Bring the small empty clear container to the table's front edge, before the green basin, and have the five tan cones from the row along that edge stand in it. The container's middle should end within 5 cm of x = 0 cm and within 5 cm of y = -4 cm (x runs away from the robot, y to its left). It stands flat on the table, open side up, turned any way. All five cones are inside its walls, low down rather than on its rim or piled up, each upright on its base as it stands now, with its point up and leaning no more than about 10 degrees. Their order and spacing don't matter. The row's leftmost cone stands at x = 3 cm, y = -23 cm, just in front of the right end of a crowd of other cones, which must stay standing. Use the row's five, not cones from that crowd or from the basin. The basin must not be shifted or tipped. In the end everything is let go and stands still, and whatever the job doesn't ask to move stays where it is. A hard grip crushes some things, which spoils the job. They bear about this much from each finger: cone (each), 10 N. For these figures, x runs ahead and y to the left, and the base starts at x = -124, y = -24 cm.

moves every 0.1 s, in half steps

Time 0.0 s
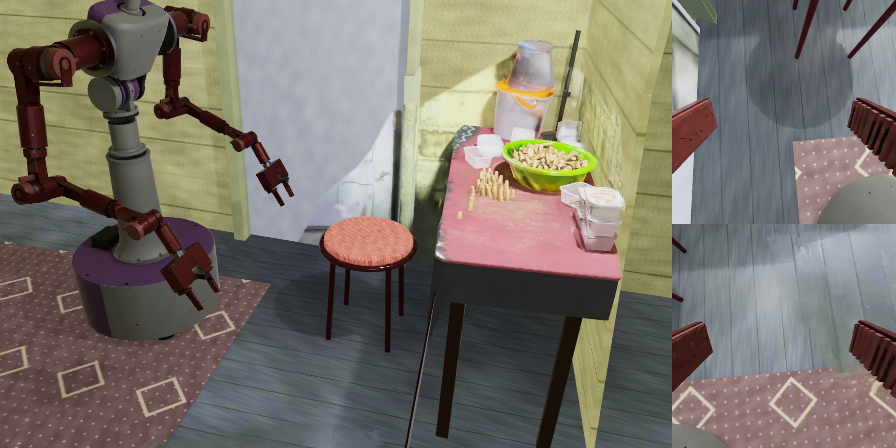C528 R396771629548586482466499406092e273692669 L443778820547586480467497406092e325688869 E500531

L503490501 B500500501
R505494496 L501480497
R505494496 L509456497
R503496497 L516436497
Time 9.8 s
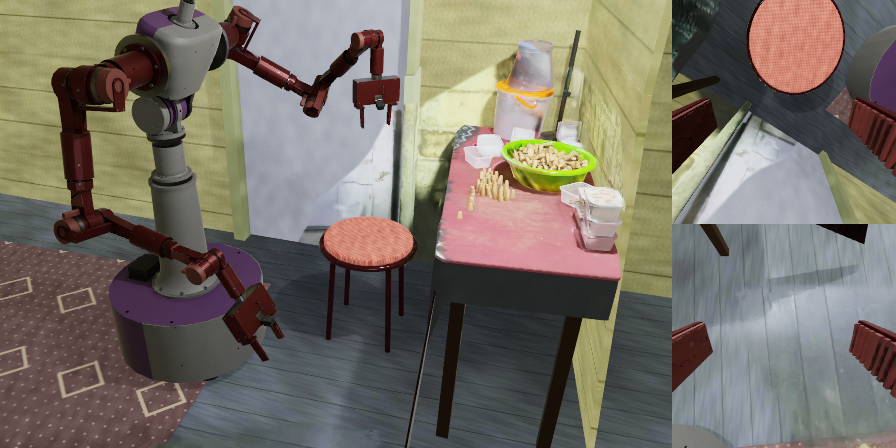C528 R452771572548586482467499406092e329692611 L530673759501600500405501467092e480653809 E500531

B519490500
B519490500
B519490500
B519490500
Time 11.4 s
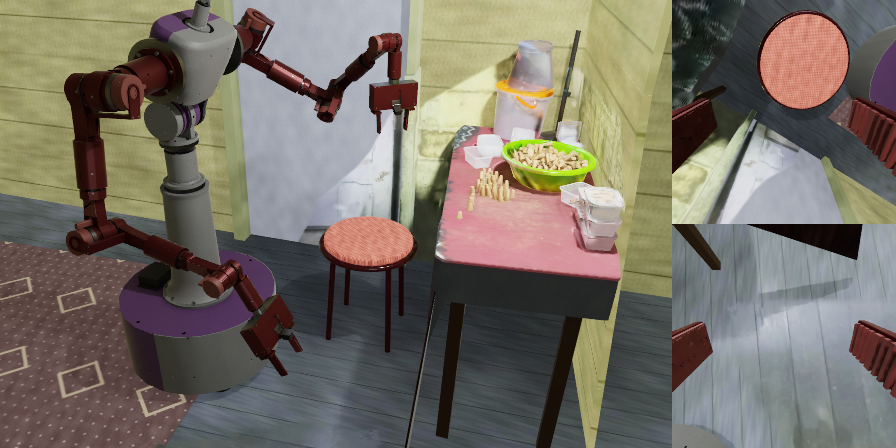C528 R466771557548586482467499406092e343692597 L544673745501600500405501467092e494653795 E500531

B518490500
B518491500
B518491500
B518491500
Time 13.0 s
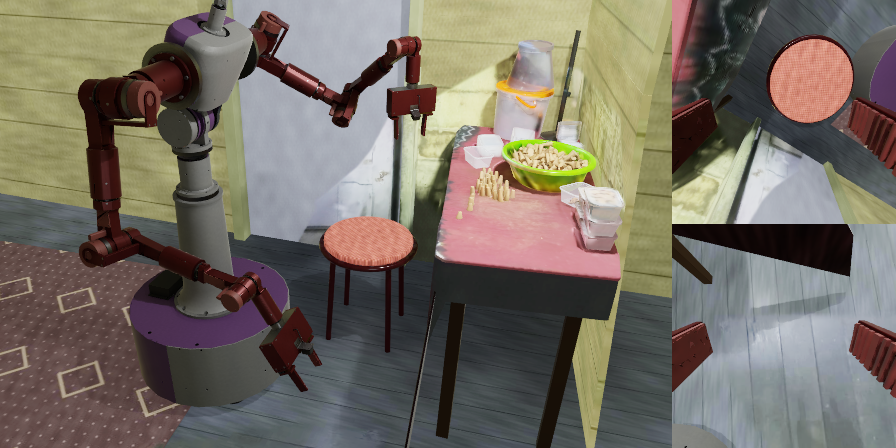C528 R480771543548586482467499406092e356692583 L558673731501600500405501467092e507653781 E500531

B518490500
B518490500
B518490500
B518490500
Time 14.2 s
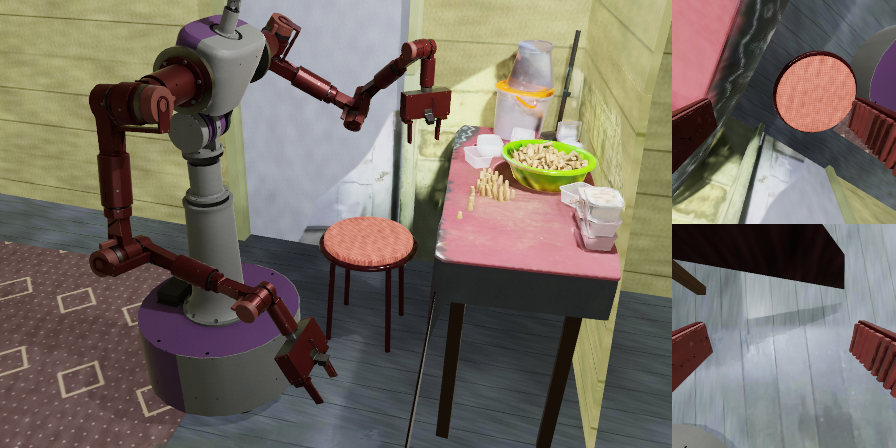C528 R490771533548586482467499406092e367692572 L568673720501600500405501467092e518653770 E500531

B518490500
B518490500
B518490500
B518490500
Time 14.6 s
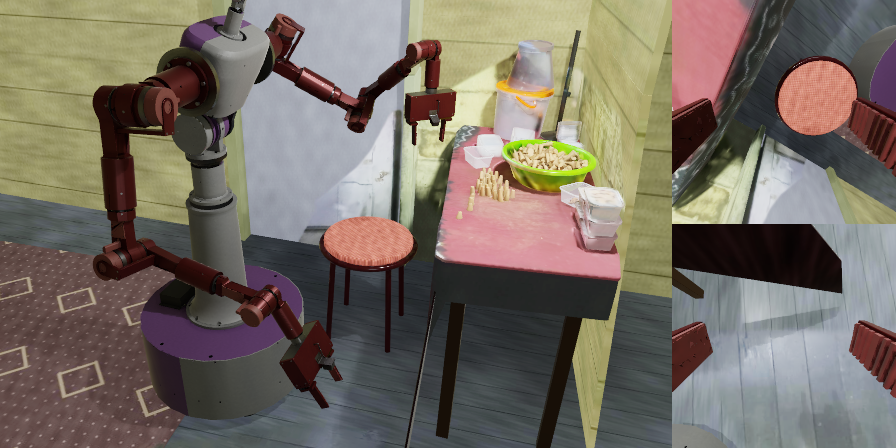C528 R494771529548586482467499406092e370692569 L572673717501600500405501467092e521653767 E500531

B518490500
B518490500
B518490500
B519490500
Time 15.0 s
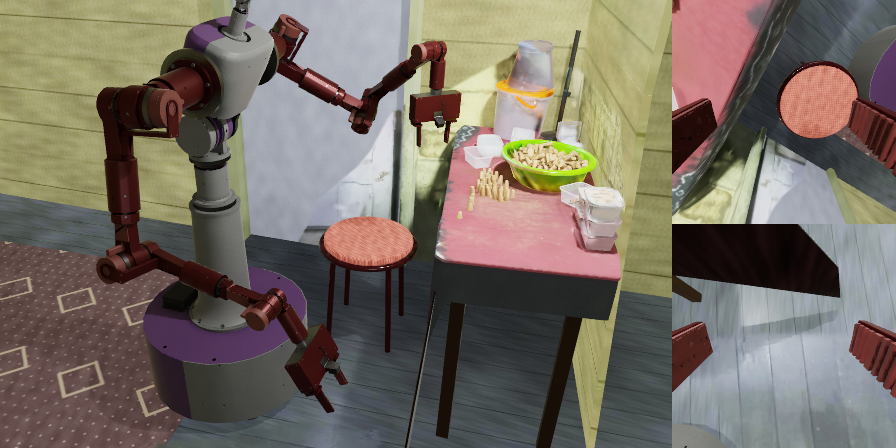C528 R497771526548586482467499406092e374692565 L575673713501600500405501467092e525653763 E500531

B519490500
B519490500
B518490500
B518490500
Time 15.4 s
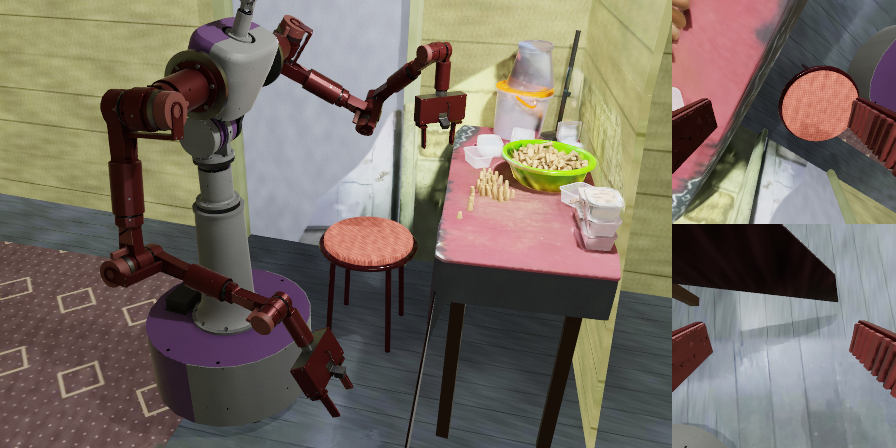C528 R501771522548586482467499406092e377692561 L579673709501600500405501467092e528653760 E500531

B518490500
B518491500
B518491500
B518491500
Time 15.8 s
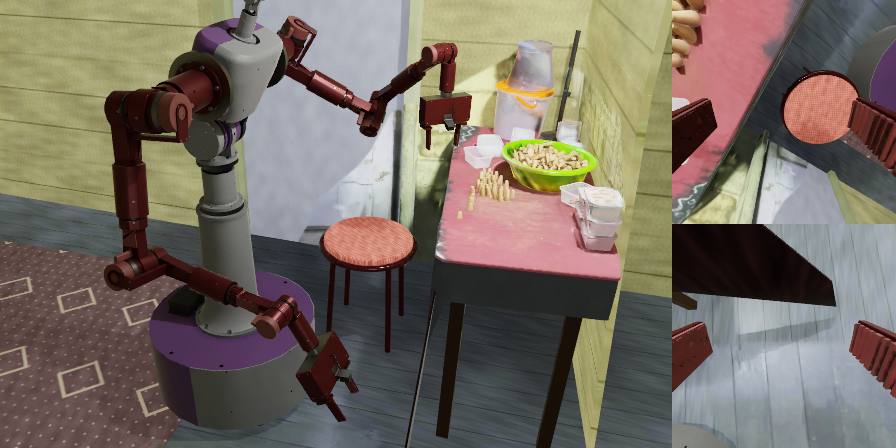C528 R504771519548586482467499406092e381692558 L582673706501600500405501467092e531653756 E500531

B518490500
B519490500
B519490500
B519490500
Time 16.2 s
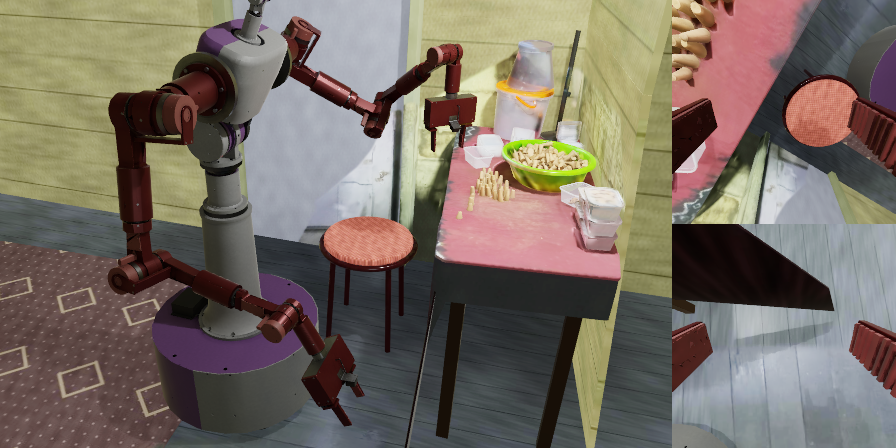C528 R507771515548586482467499406092e384692554 L586673702501600500405501467092e535653753 E500531

B519490500
B518490500
B518490500
B518490500
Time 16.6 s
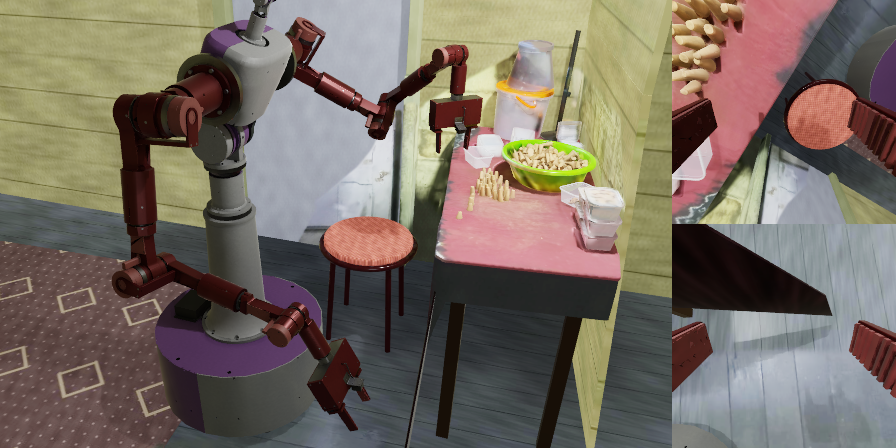C528 R511771511548586482467499406092e387692551 L589673699501600500405501467092e538653749 E500531

B518490500
B518490500
B518490500
B518490500
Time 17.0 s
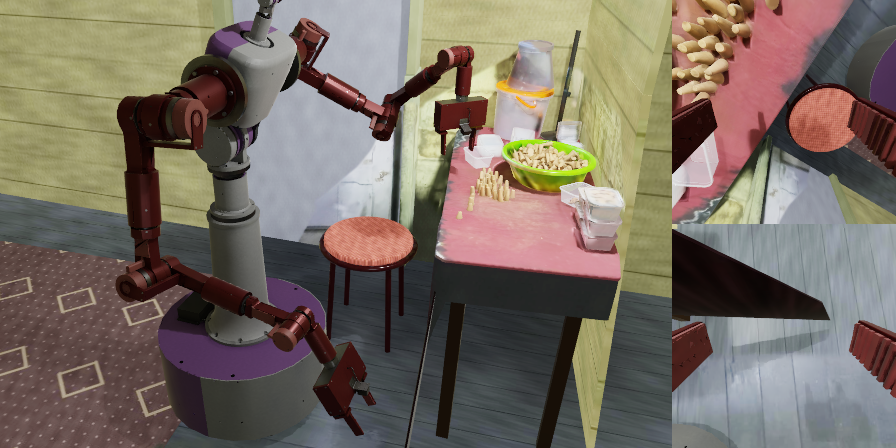C528 R514771508548586482467499406092e391692547 L592673695501600500405501467092e542653745 E500531

B518490500
B519490500
B519490500
B519490500
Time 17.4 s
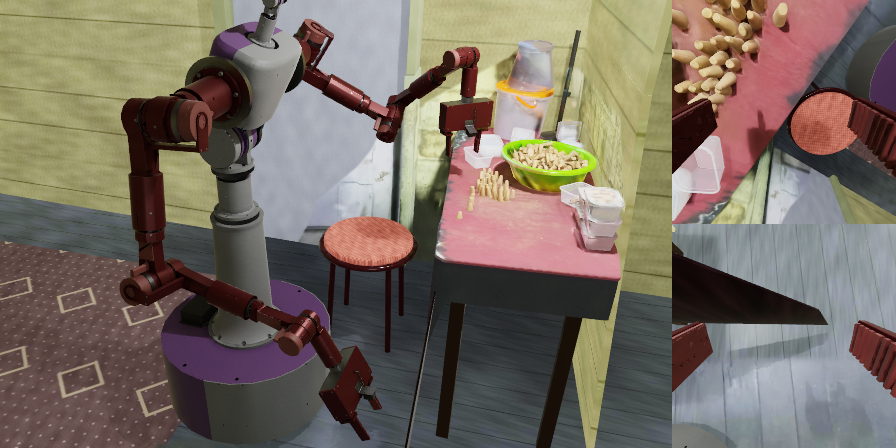C528 R518771504548586482467499406092e394692544 L596673692501600500405501467092e545653742 E500531

B514493500
B509495500
B505497500
hold
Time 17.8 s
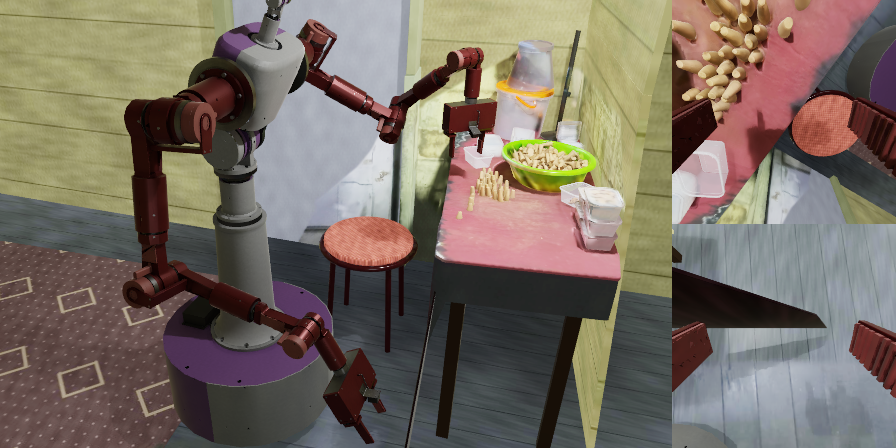C528 R520771502548586482467499406092e396692542 L598673690501600500405501467092e547653740 E503533

hold
hold
E736582
E736582
E693539
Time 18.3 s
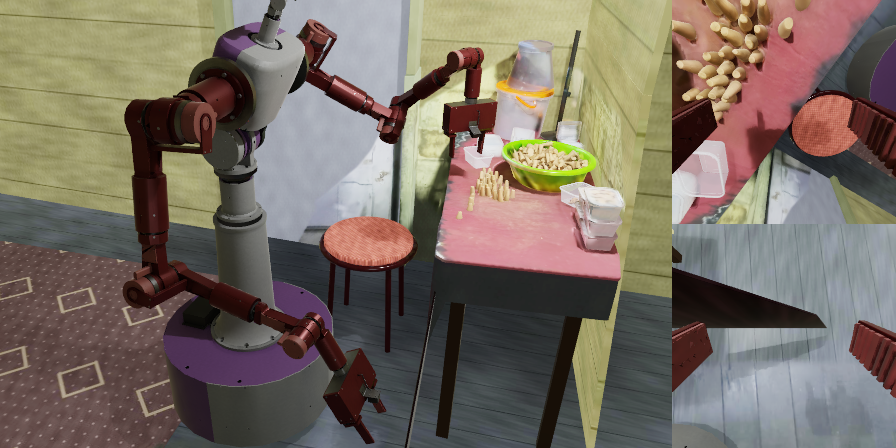C528 R520771502548586482467499406092e396692542 L598673690501600500405501467092e547653740 E526546

E623506
E551501
E510501
hold
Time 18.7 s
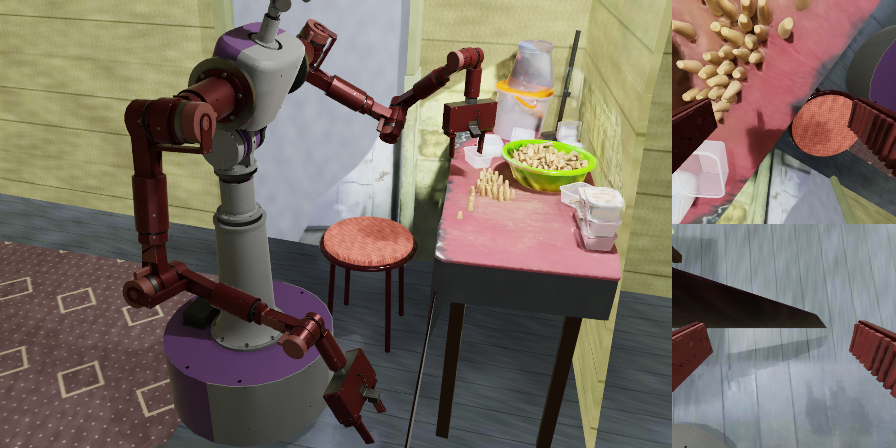C528 R520771502548586482467499406092e396692542 L598673690501600500405501467092e547653740 E547547

hold
L506502512
L510504525
L526508557499504502500
L539510582499506502500e498470579
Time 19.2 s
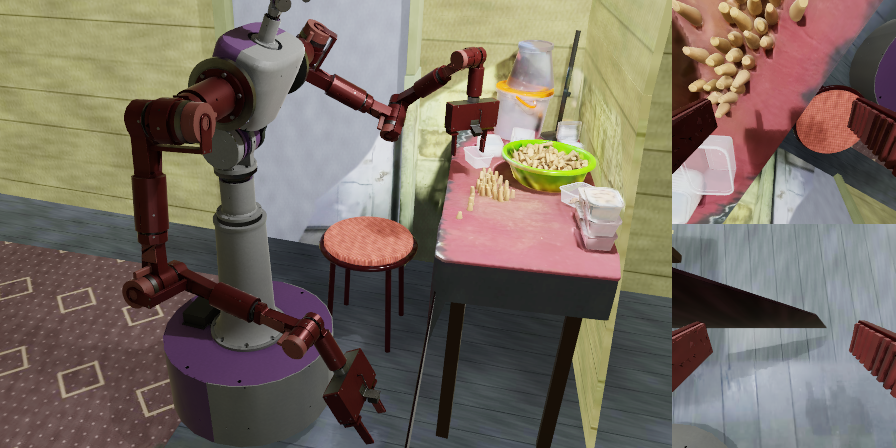C528 R519771502548586482466499406092e396692542 L602674697500600500405500470092e547651746 E547547

L548512604500504500500e494462592
L555512619500506500500
L552512615500506500500
L551510608500504500500
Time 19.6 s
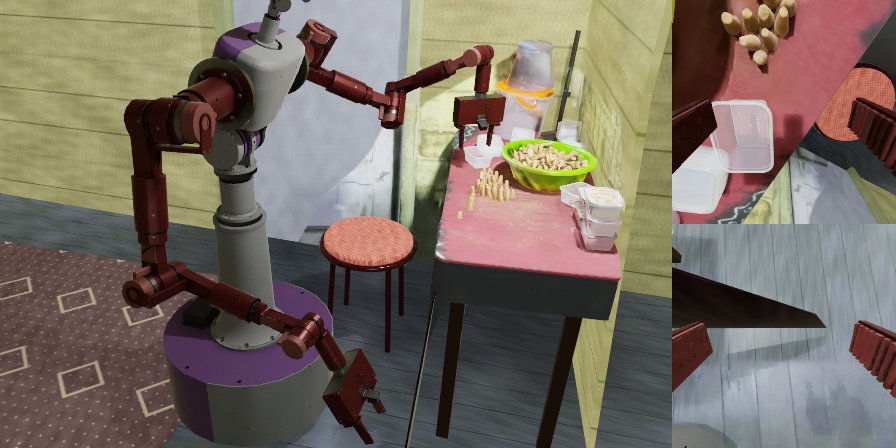C528 R519771502548586482466499406092e396692542 L612677721500600500403500475092e545645761 E547547

L542510588
L533508571500502500500
L520504547
L512502530
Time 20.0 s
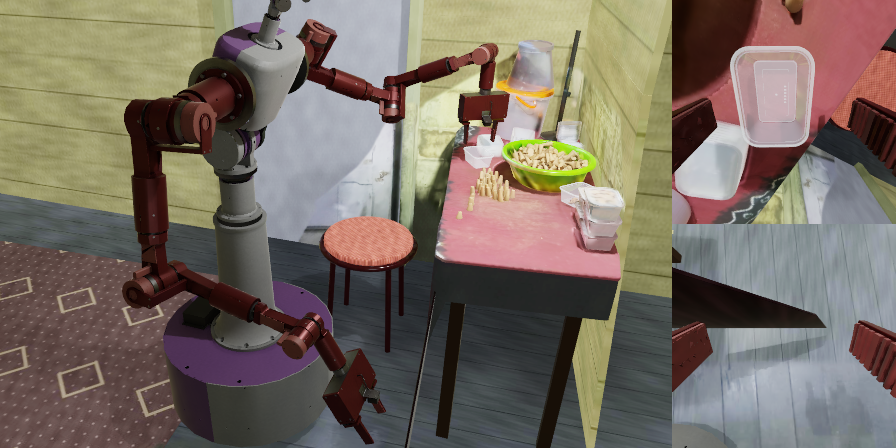C528 R519771502548586482466499406092e396692542 L618678734500600500403500477092e544642767 E547547

L507502512
L503500504
hold
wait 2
L501510503
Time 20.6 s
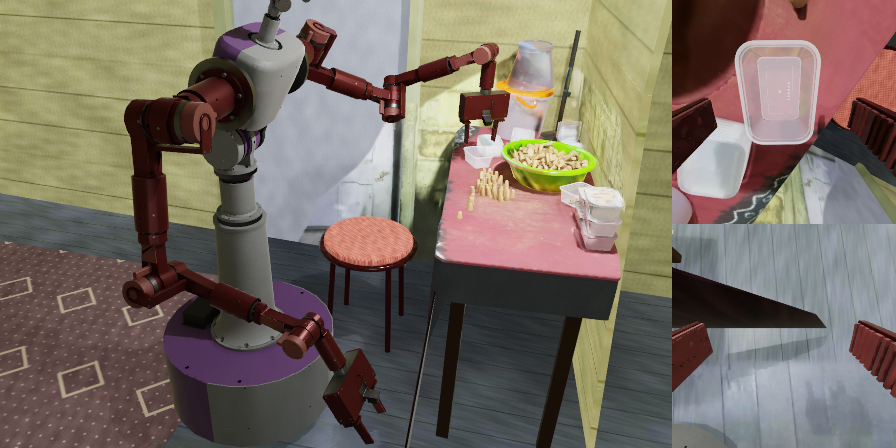C528 R520771502548586482466499406092e396692542 L619678735500600499403500477092e544642767 E547547

L500520504
L499540506
L500556509
L499554506
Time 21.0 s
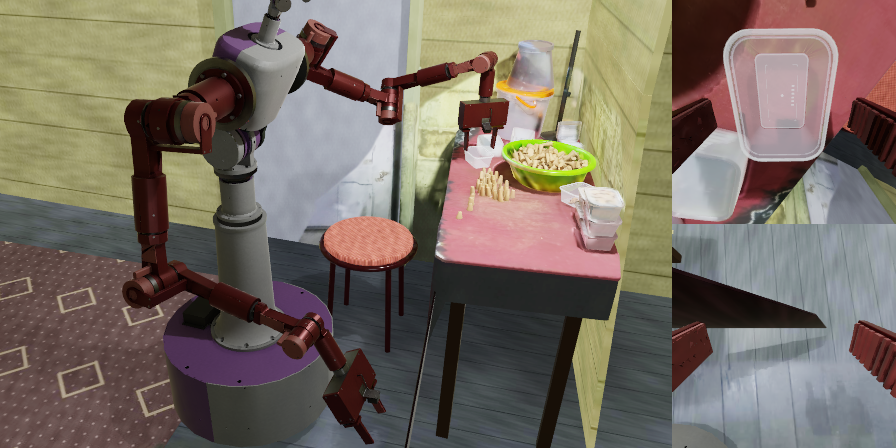C528 R520771502548586482466499406092e396692542 L620687736500600499403500477092e542645768 E547547

L497546501
L498532499
L499520502
L500508500
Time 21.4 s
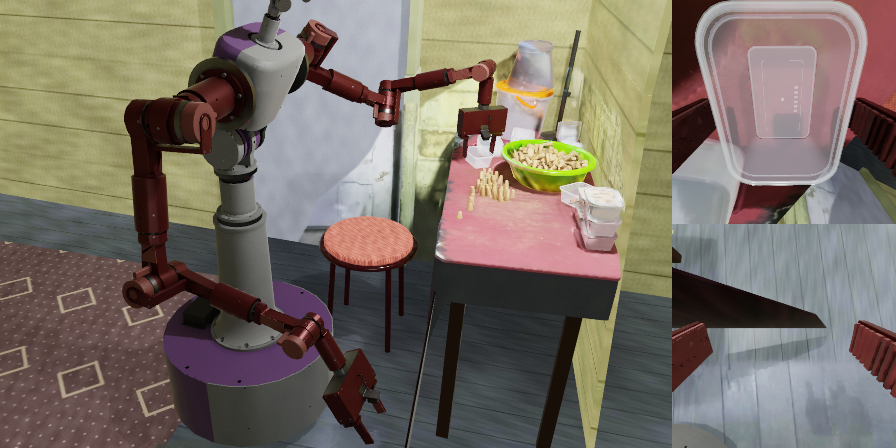C528 R520771502548586482466499406092e396692542 L619692736500600499403500476092e540647769 E547547

hold
hold
hold
L500502500500500500495
L500502500500500500495
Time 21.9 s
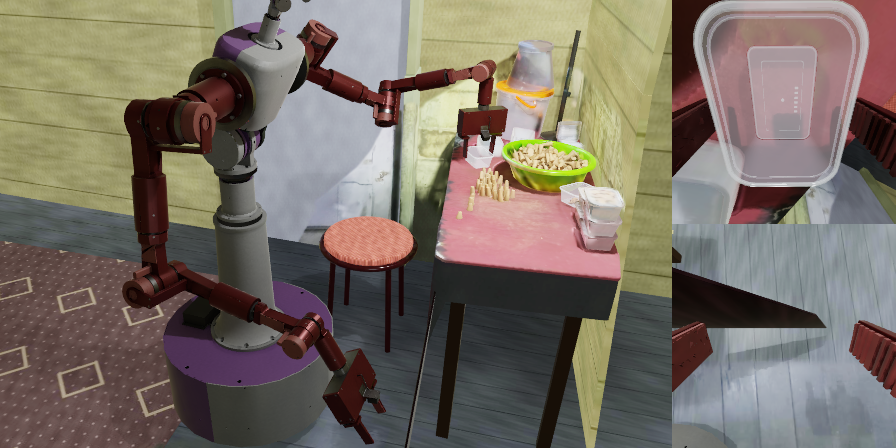C528 R520771502548586482466499406092e396692542 L620692736500600499403500476090e540647769 E547547

L500500500500500500493
L500500500500500500493
L500500500500500500493
L500502500500500500493
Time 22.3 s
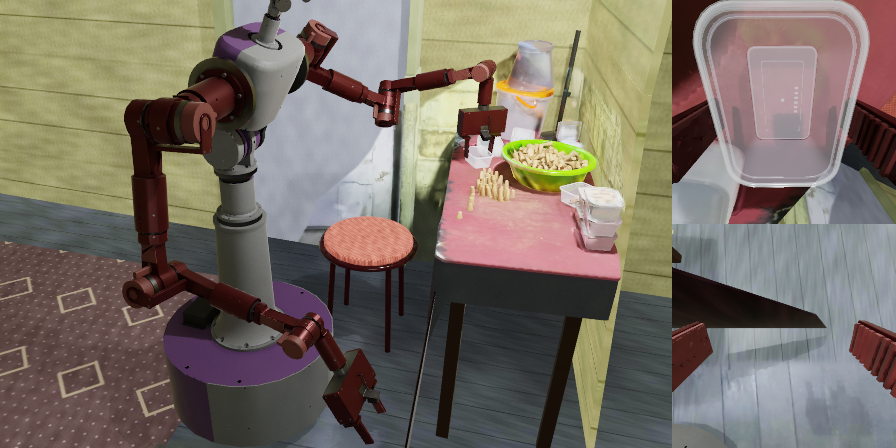C528 R520771502548586482466499406092e396692542 L620692736500600499403500476080e540647769 E547547

L500500500500500500493
L500500500500500500493
L500502500500500500494
hold
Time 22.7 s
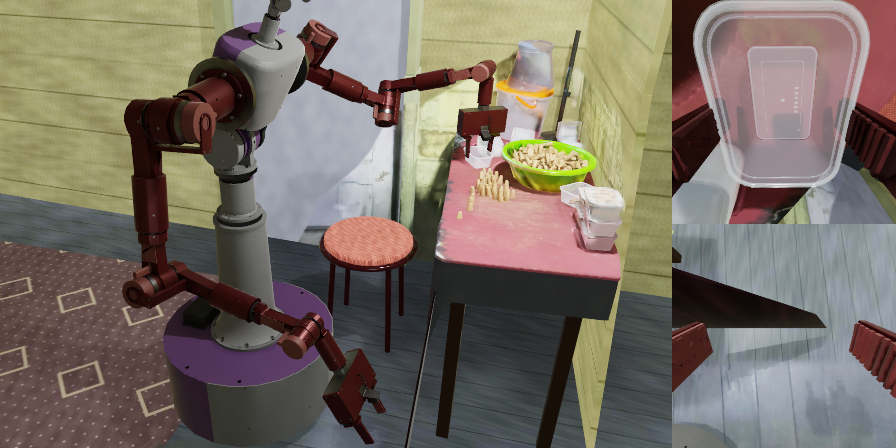C528 R520771502548586482466499406092e396692542 L620692736500600499403500476073e540647769 E547547

hold
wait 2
L499490502
L500480500
L485480484502522501500
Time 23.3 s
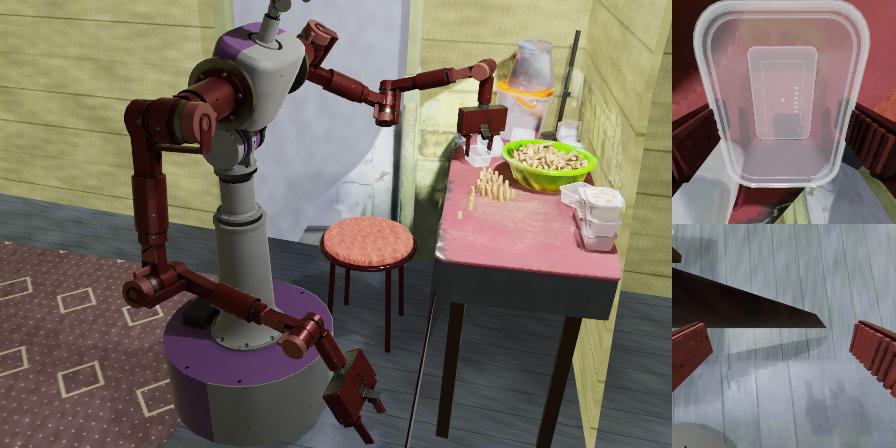C528 R520771502548586482466499406092e396692542 L619691736500600500402500480073e540646769 E547547

L471482469500544500500
L460492459500556500500
L453502454500562500500
L462514462500540500500
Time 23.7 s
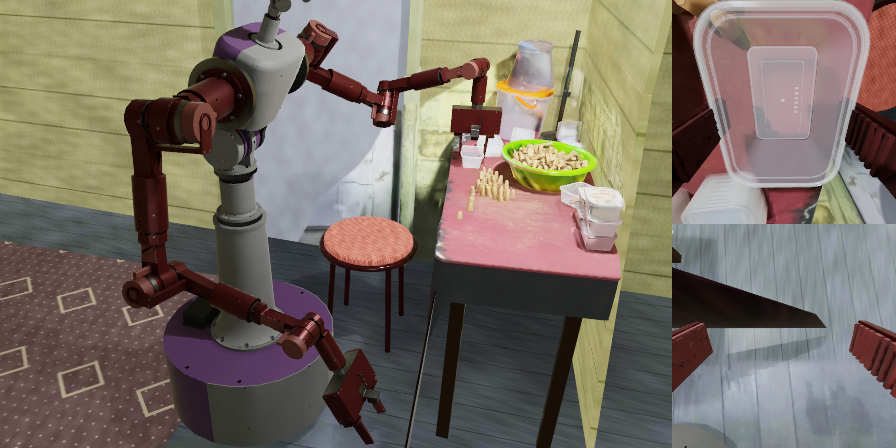C528 R519771502548586482466499406092e396692542 L611689726500600499402501519073e539647770 E547547

L476522476502516501500
L487520490
L494514495
L496508498
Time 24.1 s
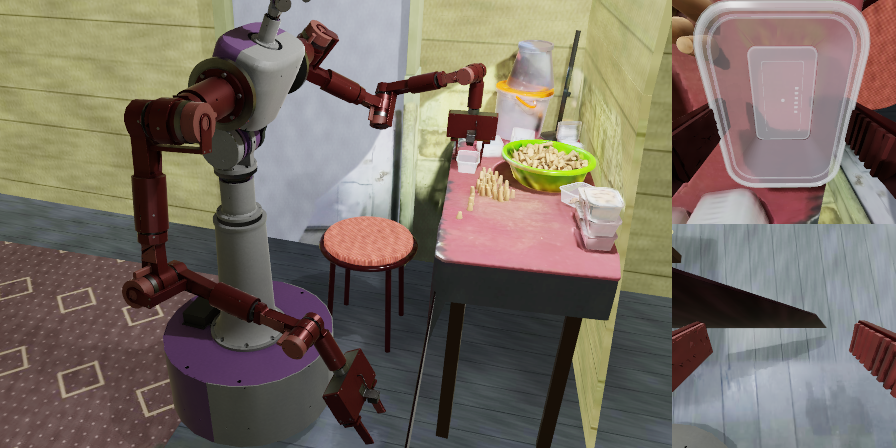C528 R519771502548586482466499406092e396692542 L608692725500600500403500524073e537649770 E547547

hold
hold
hold
hold
L500500500500500500513
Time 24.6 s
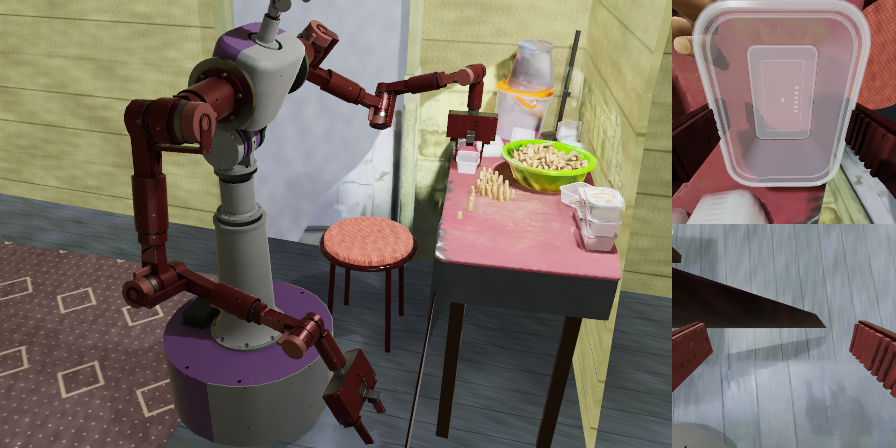C528 R519771502548586482466499406092e396692542 L608692725500600501403500524077e537649770 E547547

L500500500500500500513
L500500500500500500505
hold
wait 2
L499484497
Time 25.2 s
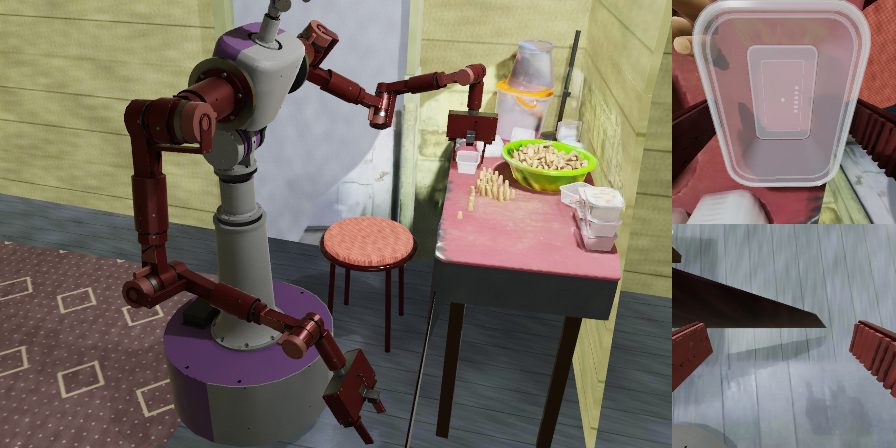C528 R519771502548586482466499406092e396692542 L608692725500600501403500524086e538649770 E547547

L500468496
L500466496
L500470496
L499484497
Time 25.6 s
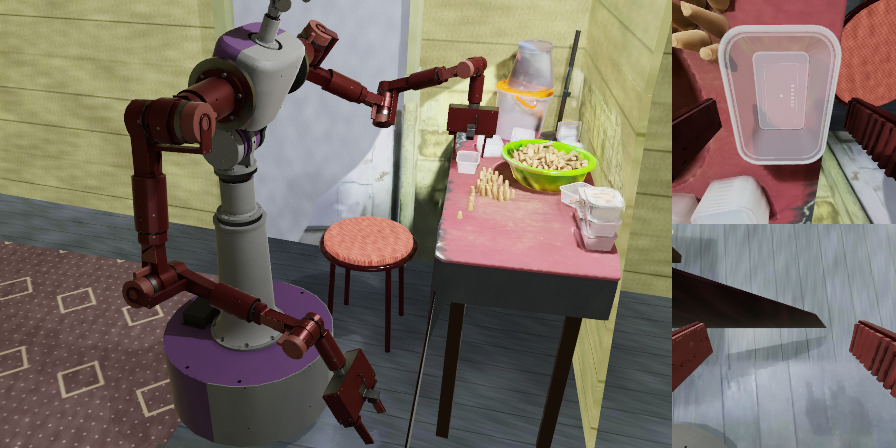C528 R519771502548586482466499406092e396692542 L608686724500600501403500524086e539647769 E547547

L501496498
hold
hold
hold
L497498483500482500460
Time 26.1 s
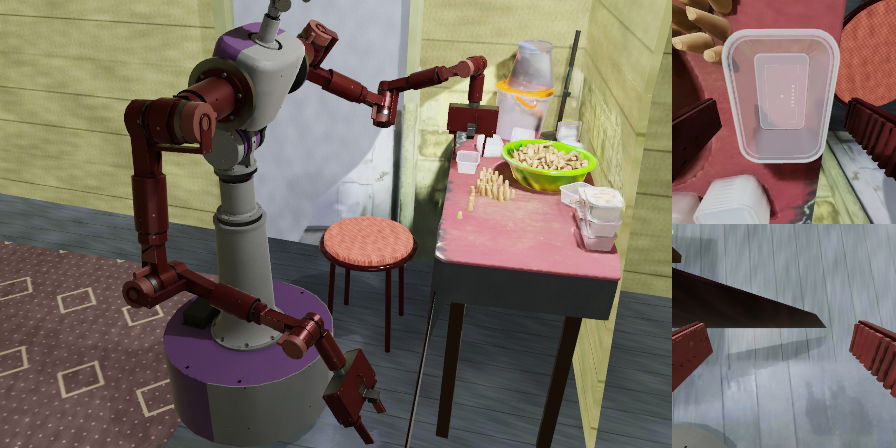C528 R520771502548586482466499406092e396692542 L608686723500600501402500521076e540648768 E547547

L495496464500464500460
L494494438498444499460
L492492419498426499471
L490492413499424502487
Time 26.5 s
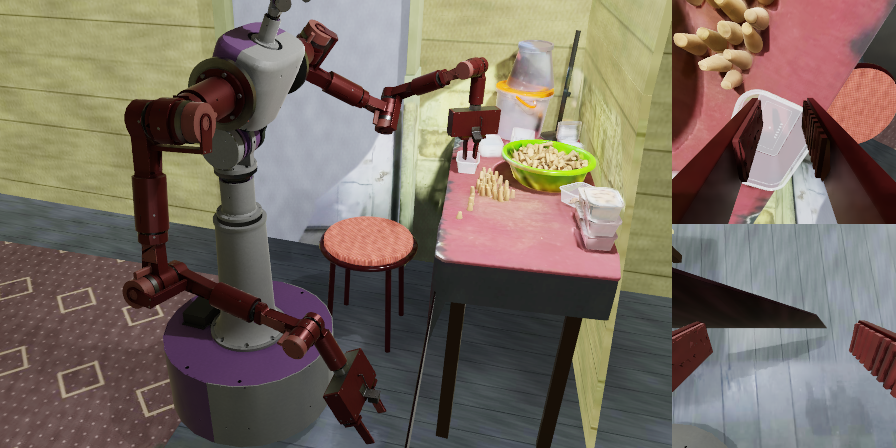C528 R520771502548586482467499406092e396692542 L606685710500600500404500474026e542651758 E547547

L490492413499424502500
L491492412500422500500
L489492411500422500500
L489494411500422500500
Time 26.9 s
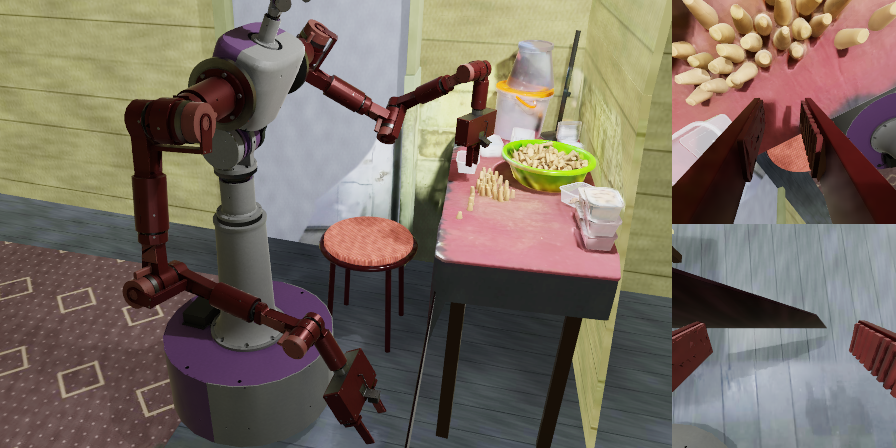C528 R520771502548586482467499406092e396692542 L604683692500600500437499423024e545655742 E547547

L491496412500422500500e510504432
L490514422500448500500e504502453
L492530437500474500500
L495530460500488500500
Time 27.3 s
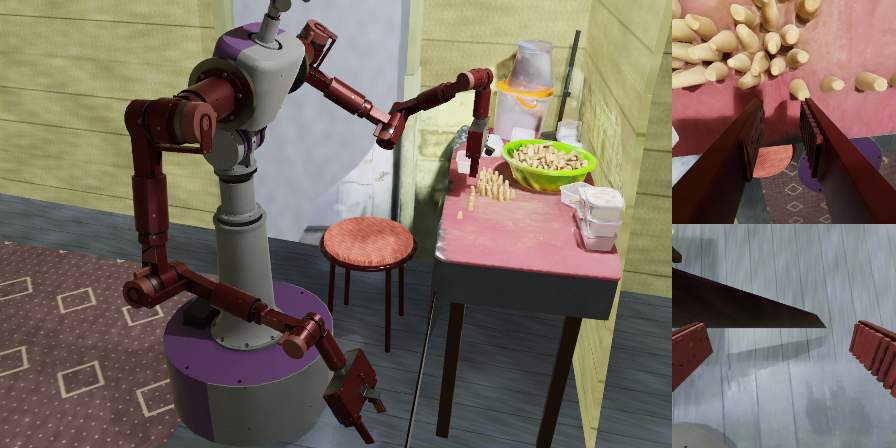C528 R520771502548586482466499406092e396692542 L603686677500600499467499406024e546656731 E547547

L495524478
L497512492
L499504497
hold
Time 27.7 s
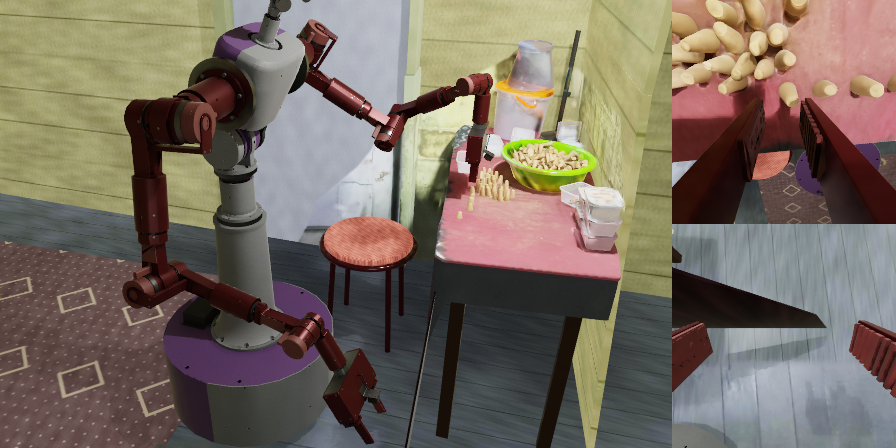C528 R520771502548586482466499406092e396692542 L603688675500600499467499406024e545657730 E547547

hold
L501514498
L501528494
L499540493
L500548491
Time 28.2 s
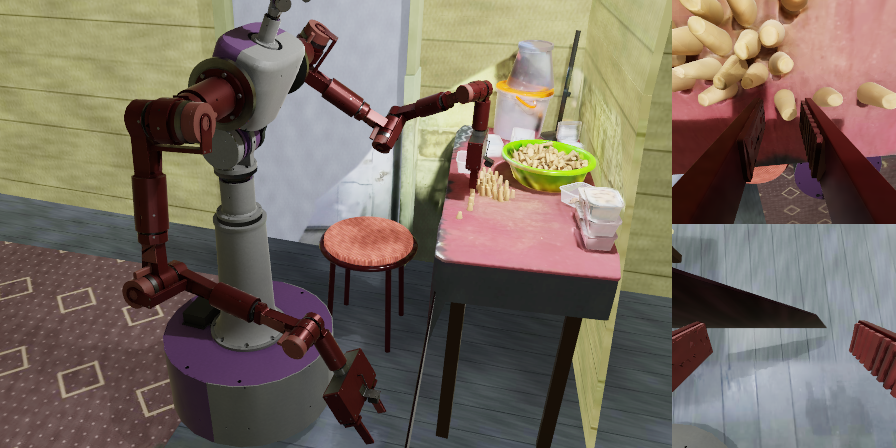C528 R520771502548586482466499406092e396692542 L603694674500600499467499405024e544659730 E547547

L500538496
L499522497
L498510499
hold
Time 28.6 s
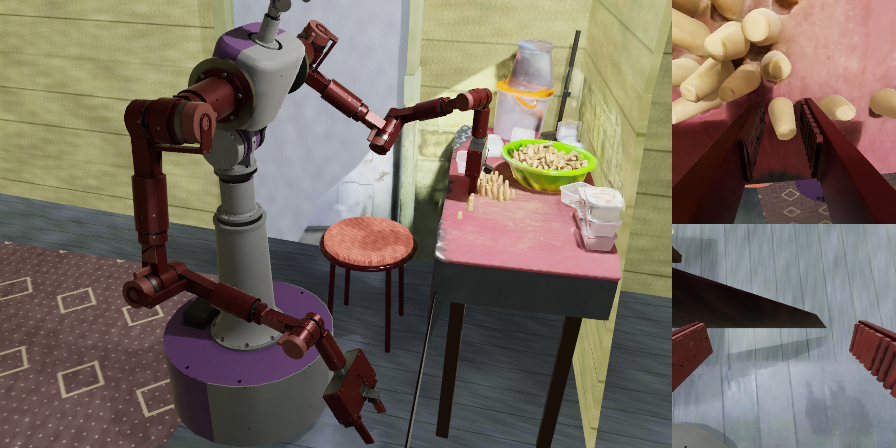C528 R520771502548586482466499406092e396692542 L603698673500600499467499405024e543660730 E547547

hold
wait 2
L500500500500500500495
L500500500500500500495
L500500500500500500495
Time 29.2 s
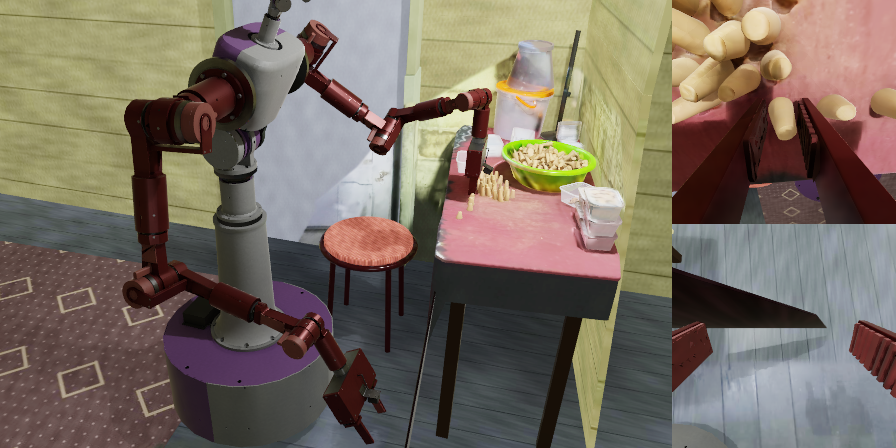C528 R520771502548586482466499406092e396692542 L603698673500600499467499405019e543660730 E547547

L500500500500500500495
L502500501500500500495
hold
hold
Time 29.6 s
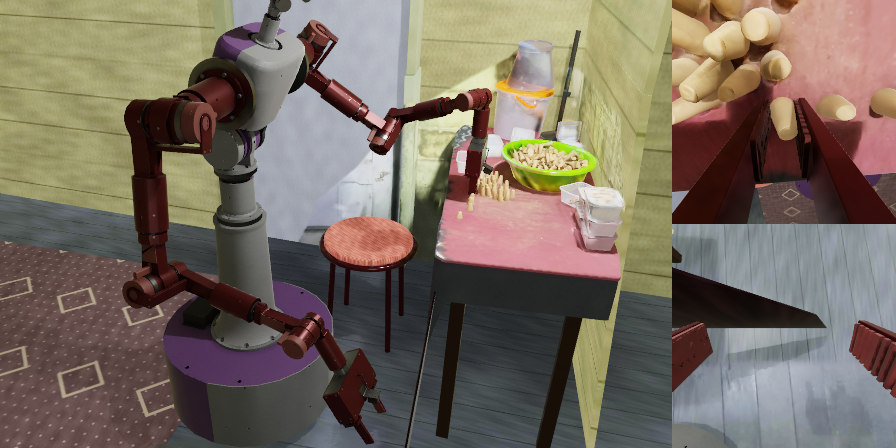C528 R520771502548586482466499406092e396692542 L603698673500600499467499405015e543660730 E547547

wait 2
L500484500
L500466500
L501440507
L502424514
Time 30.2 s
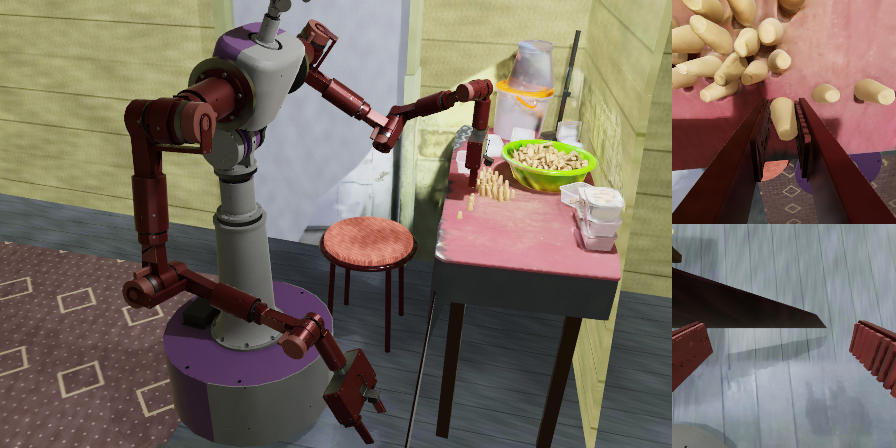C528 R520771502548586482466499406092e396692542 L602690674500600500467500406015e545658730 E547547

L505442518
L505466518
L502484510
L501496503e506492512
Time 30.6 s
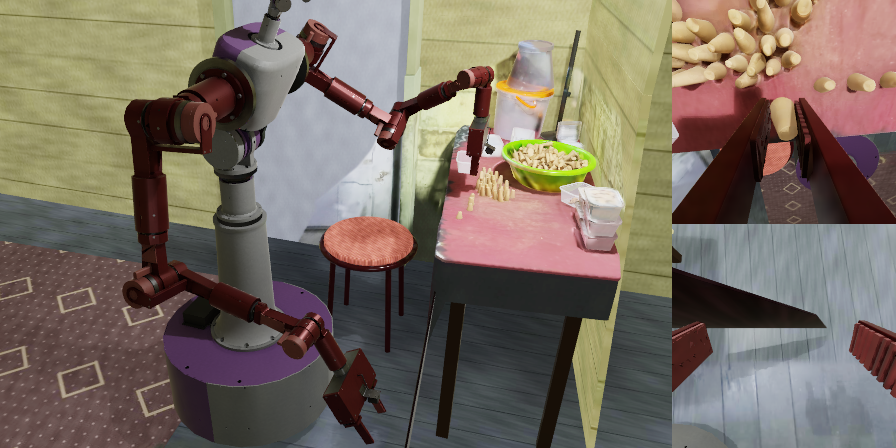C528 R520771502548586482466499406092e396692542 L603683676500600499467499406015e547655730 E547547

Le504494511
hold
hold
hold
L503500517
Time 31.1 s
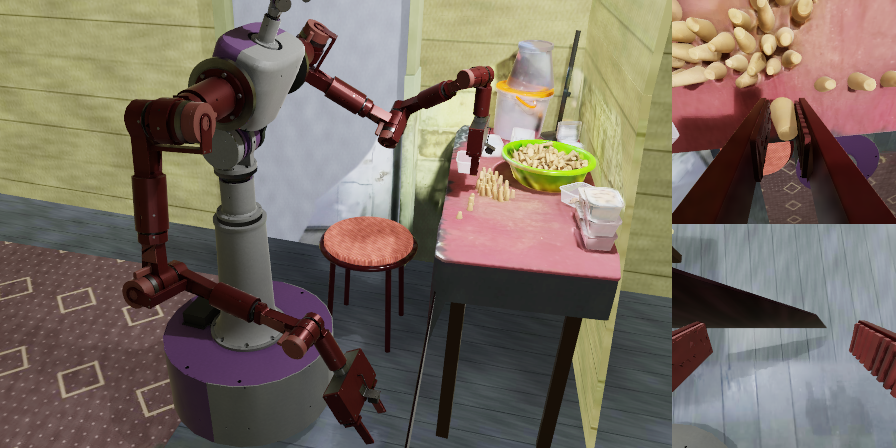C528 R520771502548586482466499406092e396692542 L603683677500600499467499406015e547654732 E547547

L506498534
L514498573500496500500
L521496605500492500500
L526496629500490500500
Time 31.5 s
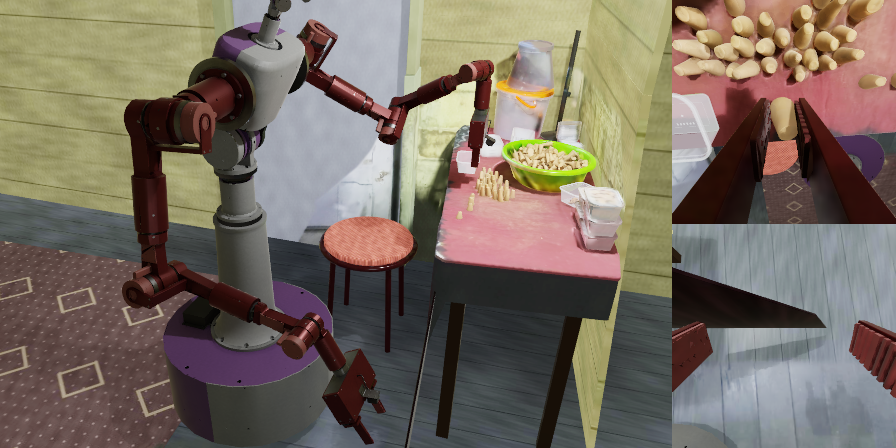C528 R519771502548586482466499406092e396692542 L607682694500600499470499405015e546653742 E547547

L526496638500492500500e485482597
L525498631500492500500e485478593
L524498624502492501500
L516510594502494501500
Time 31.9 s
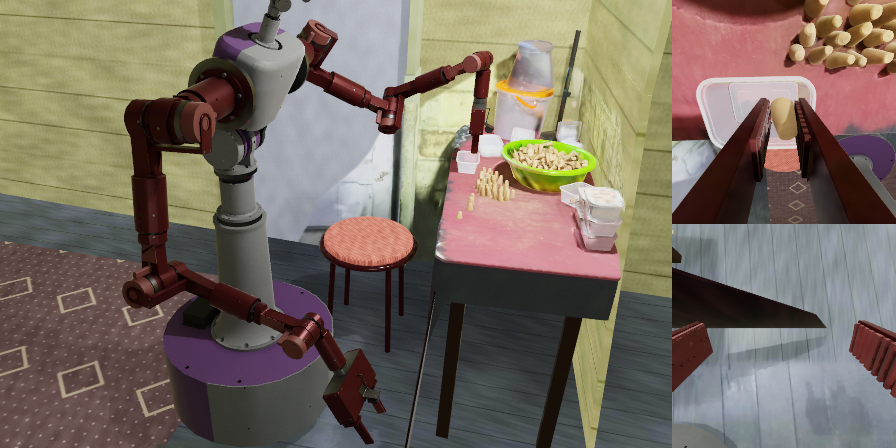C528 R520771502548586482466499406092e396692542 L612681720500600499475500403015e543650759 E547547

L509520566
L503522541
L500516524
L500510509
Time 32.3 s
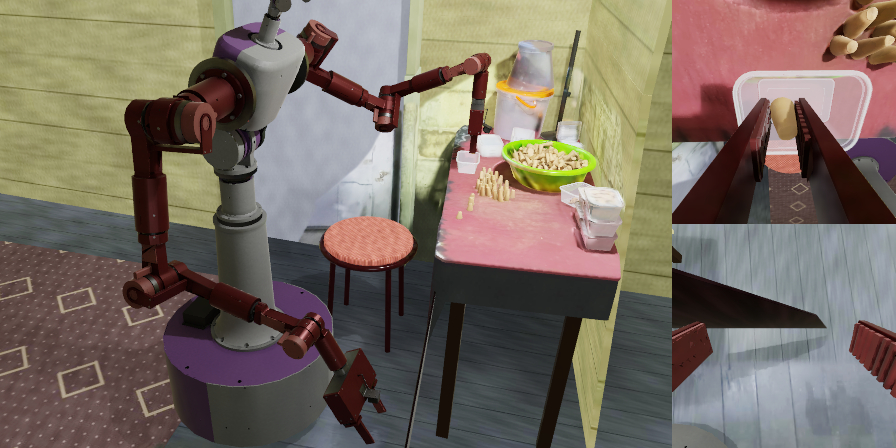C528 R520771502548586482467499406092e396692542 L613685728500600499476500403015e540650764 E547547

L499504502
hold
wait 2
L500512500
L501524503
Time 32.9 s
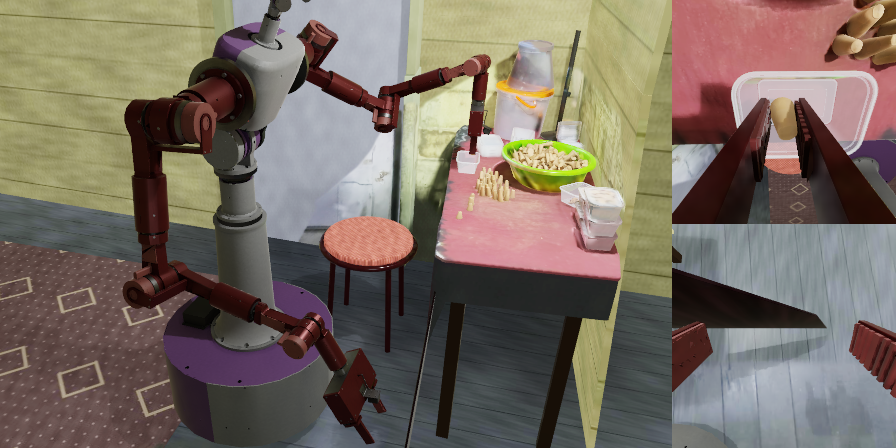C528 R520771502548586482467499406092e396692542 L613687728500600499476499403015e539651764 E547547

L500540504
L500552504
L498544504
L498530504
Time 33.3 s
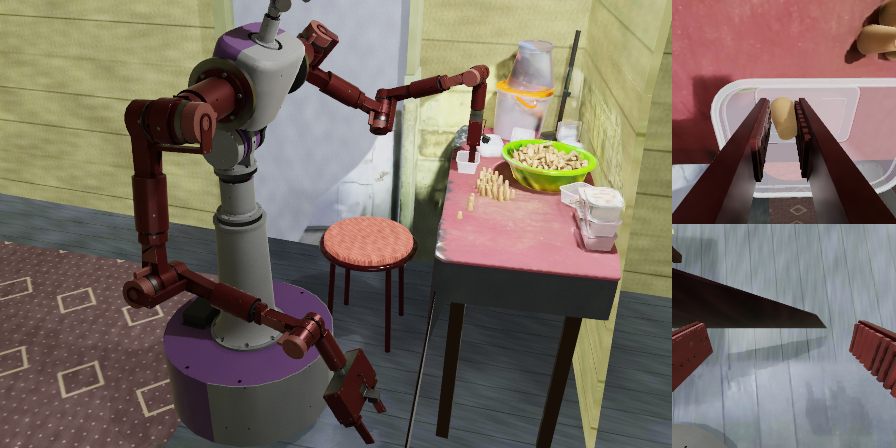C528 R520771502548586482467499406092e396692542 L613695729500600499476499403015e537654765 E547547

L499520502
L500516500
L500508500
hold
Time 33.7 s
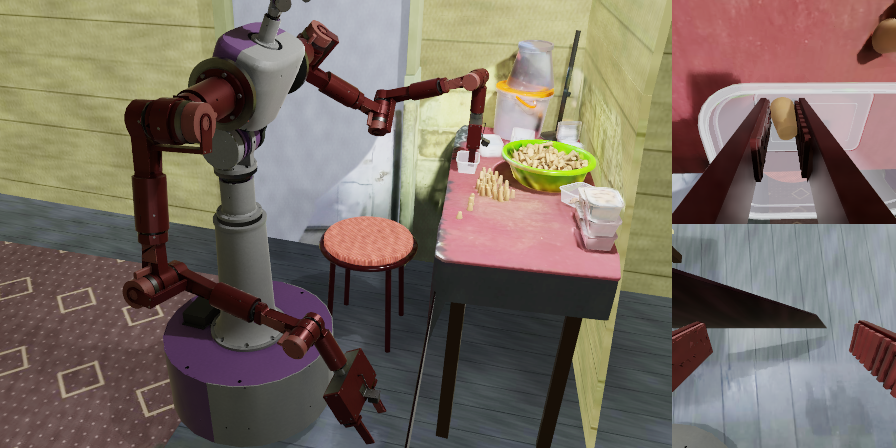C528 R520771502548586482467499406092e396692542 L613698729500600499476499403015e536654765 E547547

hold
hold
L500500500500500500505
L500500500500500500505
hold
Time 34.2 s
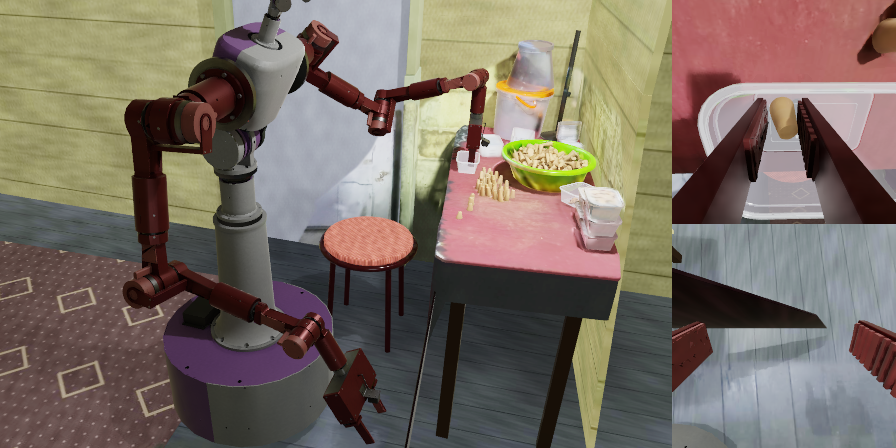C528 R520771502548586482467499406092e396692542 L613698729500600499476500403020e536654765 E547547

hold
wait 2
L500490500
L499480502
L500452500
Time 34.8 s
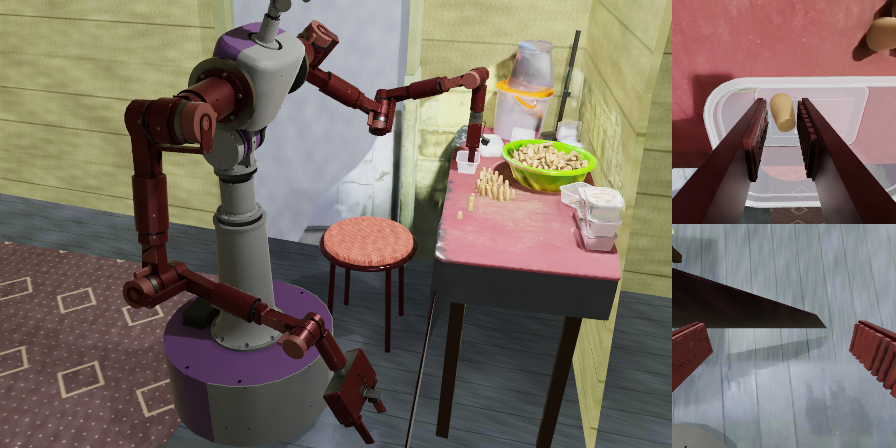C528 R520771502548586482467499406092e396692542 L612695729500600500476500403020e537653765 E547547

L499430497
L498428477
L494436457
L486464418498504499500
